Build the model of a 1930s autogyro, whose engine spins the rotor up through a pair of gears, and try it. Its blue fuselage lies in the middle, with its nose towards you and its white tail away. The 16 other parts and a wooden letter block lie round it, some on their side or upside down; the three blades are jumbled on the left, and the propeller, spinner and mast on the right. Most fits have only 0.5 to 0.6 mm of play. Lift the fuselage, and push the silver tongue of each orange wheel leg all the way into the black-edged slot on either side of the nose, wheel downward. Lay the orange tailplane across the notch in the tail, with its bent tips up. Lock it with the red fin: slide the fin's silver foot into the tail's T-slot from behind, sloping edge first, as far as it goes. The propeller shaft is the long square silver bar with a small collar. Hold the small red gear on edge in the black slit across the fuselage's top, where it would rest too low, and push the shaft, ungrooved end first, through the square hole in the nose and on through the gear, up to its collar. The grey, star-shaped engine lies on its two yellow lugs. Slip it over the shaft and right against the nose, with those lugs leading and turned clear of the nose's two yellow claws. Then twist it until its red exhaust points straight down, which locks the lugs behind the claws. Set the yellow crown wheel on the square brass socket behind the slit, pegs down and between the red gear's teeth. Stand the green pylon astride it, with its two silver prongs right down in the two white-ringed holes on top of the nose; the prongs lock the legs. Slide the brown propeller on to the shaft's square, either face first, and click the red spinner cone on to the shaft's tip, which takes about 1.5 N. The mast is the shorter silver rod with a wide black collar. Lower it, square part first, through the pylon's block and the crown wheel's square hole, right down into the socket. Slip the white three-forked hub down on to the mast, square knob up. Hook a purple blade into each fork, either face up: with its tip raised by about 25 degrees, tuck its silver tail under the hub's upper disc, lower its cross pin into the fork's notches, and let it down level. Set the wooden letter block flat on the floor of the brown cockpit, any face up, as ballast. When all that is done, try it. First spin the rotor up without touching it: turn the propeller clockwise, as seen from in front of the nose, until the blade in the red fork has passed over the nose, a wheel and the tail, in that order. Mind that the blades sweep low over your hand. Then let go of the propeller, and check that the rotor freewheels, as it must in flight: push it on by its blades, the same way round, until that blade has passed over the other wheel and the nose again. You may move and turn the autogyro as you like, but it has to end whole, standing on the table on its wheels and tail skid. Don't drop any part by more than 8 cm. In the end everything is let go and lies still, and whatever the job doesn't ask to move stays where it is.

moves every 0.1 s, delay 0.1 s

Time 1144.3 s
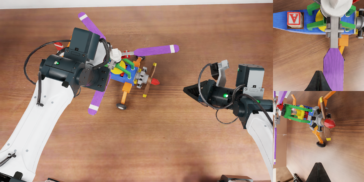C569 R538685322422550538554584501000 L471679329510592538596501473000

L504484498504502499500
L504484498504502499500
L504484499504502499500
L504484499504501499500
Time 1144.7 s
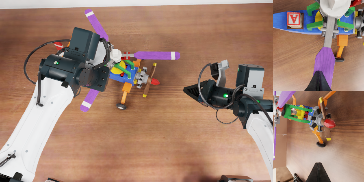C569 R538685322422550538554584501000 L472678329510592538596501472000

L502488500503501499500
L501494499
hold
hold
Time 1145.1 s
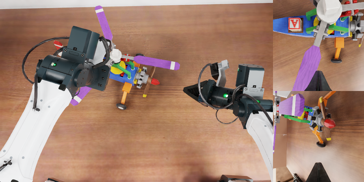C569 R538685322422550538554584501000 L472674329512590541596501471000

hold
hold
hold
hold
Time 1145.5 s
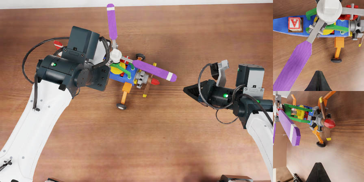C569 R538685322422550538554584501000 L472674329512590541596501471000

hold
hold
hold
hold
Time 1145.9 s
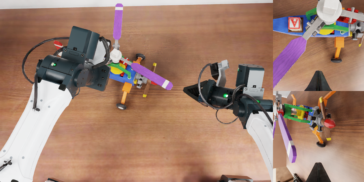C569 R538685322422550538554584501000 L472674329512590541596501471000

hold
hold
hold
hold
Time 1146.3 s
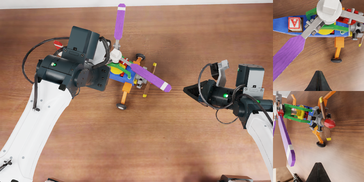C569 R538685322422550538554584501000 L472674329512590541596501471000

L488490505497496501500
L476480510493492502500
L470486517493490502500
L471502519493490502500
L475513513492492502500
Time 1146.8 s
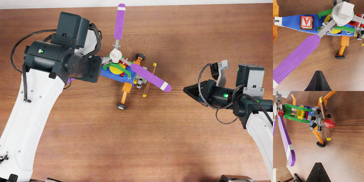C569 R538685322422550538554584501000 L466667331507593537598501478000

L482513510493494501500
L486513508495495501500
L489513507496496501500
L490514506496497501500
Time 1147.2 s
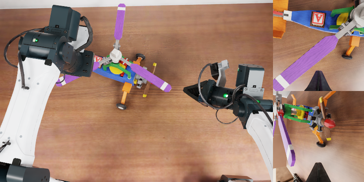C569 R538685322422550538554584501000 L461670333504595532599501484000

L490515505496497501500
L490515505496497501500
L490516505496497501500
L490517505495497501500
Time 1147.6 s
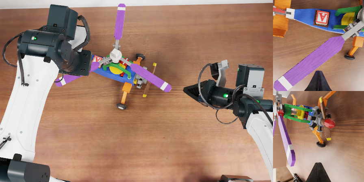C569 R538685322422550538554584501000 L458672334503595530599501487000

L491516505496497501500
L493514504497498501500
L495511503497498501500
L496511503497498501500
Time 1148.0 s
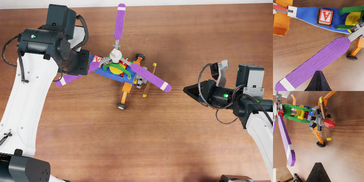C569 R538685322422550538554584501000 L457673334502596528599501488000

L496511503
L496510503
L496508502
L497505501
L498503501
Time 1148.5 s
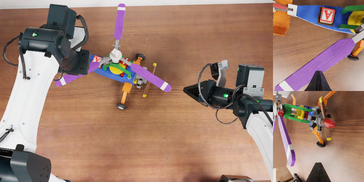C569 R538685322422550538554584501000 L457675335502596526599501489000

L499503500
L499503500
L500502499
L500502499
L499502499
L500502499
L500502499
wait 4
L496490512500499500500
L491480524500497500500
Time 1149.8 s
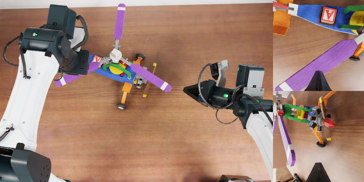C569 R538685322422550538554584501000 L456676335501597525599501490000

L490492528502497500500
L492509524504497499500
L496521513503499499500
L498528503
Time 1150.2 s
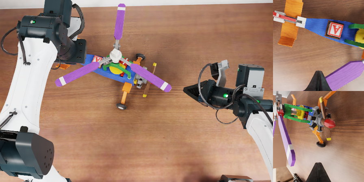C569 R538685322422550538554584501000 L453677344501596528600501494000

L501526493
L504520487499502500500
L508508478500503500500
L511493473503505499500
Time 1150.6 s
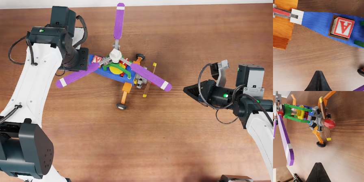C569 R538685322422550538554584501000 L453690340500598522600501494000

L517483471505507499500
L522482470506508499500
L524487473504509499500
L523490476503509499500
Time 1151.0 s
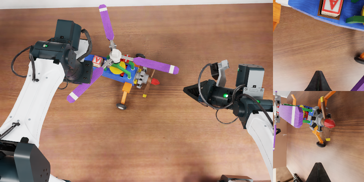C569 R538685322422550538554584501000 L457688332501597523599501488000

L519490482503508499500
L518490485503507499500
L517489487504507499500
L517490488503507499500
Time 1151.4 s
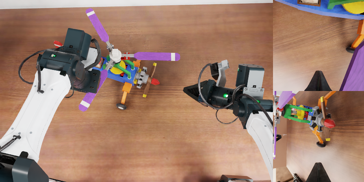C569 R538685322422550538554584501000 L463688326503597523598501481000

L517489488503507499500
L518489489503507499500
L515480490503507499500
L512471491503505499500
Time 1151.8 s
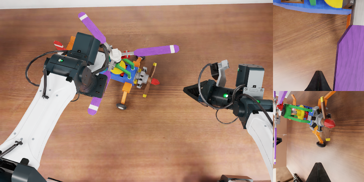C569 R538685322422550538554584501000 L468688323505597523596501474000

L508459494504504499500
L508447502507503498500
L506457504507502497500
L505471504507502498500
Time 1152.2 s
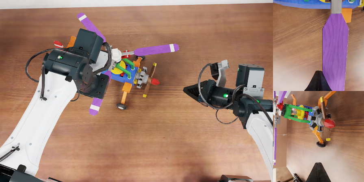C569 R538685322422550538554584501000 L469680321505598521596501472000

L504483501504502498500
L504484500504502498500
L504484500504502498500
L504484500504501498500
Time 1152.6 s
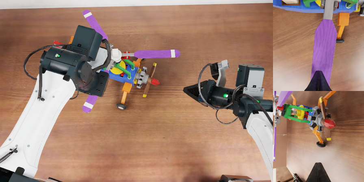C569 R538685322422550538554584501000 L470678321505597523596501472000

L504486500504501499500
L503490499503501499500
L501494499
L500497499
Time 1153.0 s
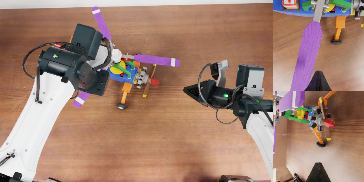C569 R538685322422550538554584501000 L471675321506597525596501471000

hold
hold
hold
hold
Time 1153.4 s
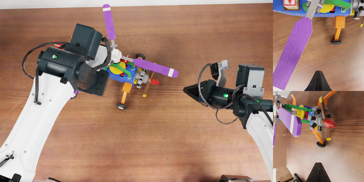C569 R538685322422550538554584501000 L470674321507596526596501471000

hold
hold
hold
hold
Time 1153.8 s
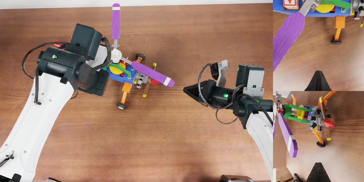C569 R538685322422550538554584501000 L470674321507596526596501471000

hold
hold
hold
hold
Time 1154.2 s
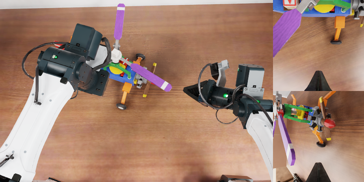C569 R538685322422550538554584501000 L471674321507596526596501471000

L493490516500497500500
L486479532500494500500
L482488543500492500500
L481507541498492500500
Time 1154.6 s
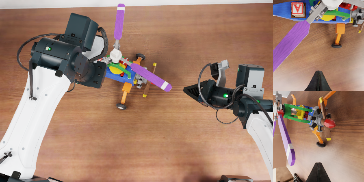C569 R538685322422550538554584501000 L468666329506595530597501476000

L484518531496494501500
L487516525496495501500
L490516521497497501500
L491517517497497501500
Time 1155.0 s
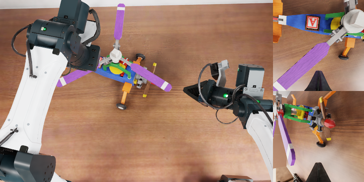C569 R538685322422550538554584501000 L464668336504596529598501481000

L492519514497497501500
L493517515498498500500
L493516514
L493517513498498500500
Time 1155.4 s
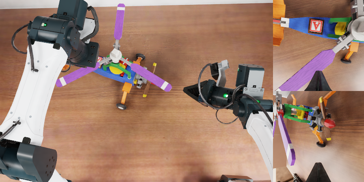C569 R538685322422550538554584501000 L463670339503596528599501483000

L493517513498498500500
L494517512497498500500
L494516510497498500500
L496514508
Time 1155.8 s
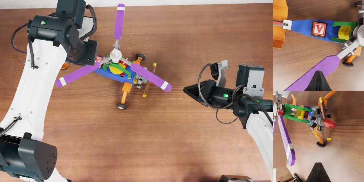C569 R538685322422550538554584501000 L462672341503596528599501485000

L496512507
L497512507
L496512507
L496512506
L497510504
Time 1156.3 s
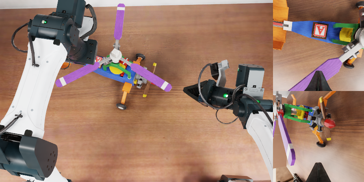C569 R538685322422550538554584501000 L461674343503596528599501486000

L499507502
L500504501
L500502500
hold
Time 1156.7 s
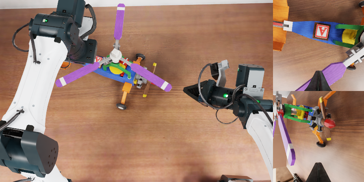C569 R538685322422550538554584501000 L461675343503596527599501486000

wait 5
L498507507
L497513515500499501500
L497521513
L499523507
L500521493
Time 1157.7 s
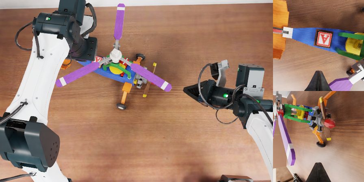C569 R538685322422550538554584501000 L461680348503596528599501487000

L501520483498501501500
L504508474499503501500
L508494469502504500500
L513485468504506500500
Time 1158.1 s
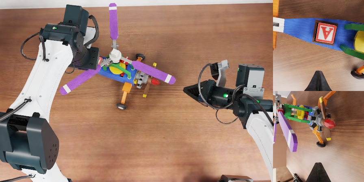C569 R538685322422550538554584501000 L460689342502597523599501487000

L520486468504508500500
L519490474503508500500
L516493479502506500500
L514493484502506500500
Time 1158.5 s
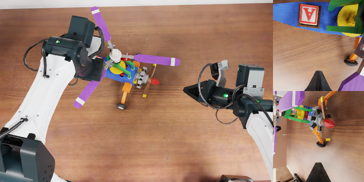C569 R538685322422550538554584501000 L465687335504597524598501480000

L514493485502506500500
L515492485502506500500
L516491486502506500500
L513481488502505500500
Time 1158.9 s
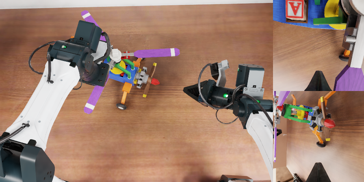C569 R538685322422550538554584501000 L470687332505597524597501475000

L509472489502504500500
L506460493503503500500
L506450500506502499500
L505461501506501499500
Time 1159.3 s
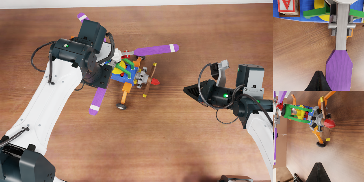C569 R538685322422550538554584501000 L471682328505598521596501472000

L504476500505501499500
L503488498503501500500
L502489497
L502489497
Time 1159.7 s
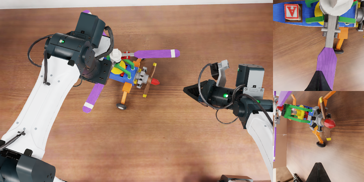C569 R538685322422550538554584501000 L472677329506597524596501472000

L503489497
L502489498503501500500
L501490499
L499492499
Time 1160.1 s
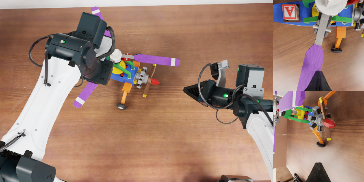C569 R538685322422550538554584501000 L473675329507597524596501471000

L499496500
hold
hold
hold
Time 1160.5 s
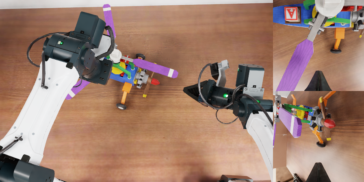C569 R538685322422550538554584501000 L473674329507596526596501471000

hold
hold
hold
hold
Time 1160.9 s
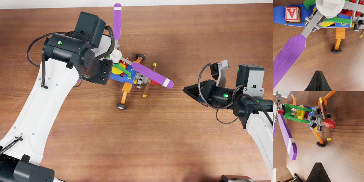C569 R538685322422550538554584501000 L472674329507596526596501471000

hold
hold
hold
hold
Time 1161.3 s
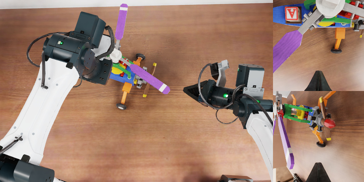C569 R538685322422550538554584501000 L472674329507596526596501471000

hold
hold
L492490510500497500500
L484480520500494500500
L480487529501492499500
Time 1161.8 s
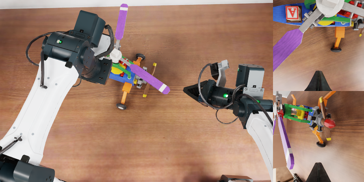C569 R538685322422550538554584501000 L472671329506596526596501472000

L478503528499492500500
L481514521497493500500
L486514517497495500500
L490513514498496500500
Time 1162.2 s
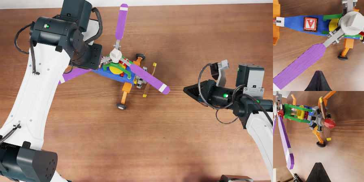C569 R538685322422550538554584501000 L465670337504596527598501481000

L492512512499497500500
L494513511
L493514510499497500500
L493516509498497500500
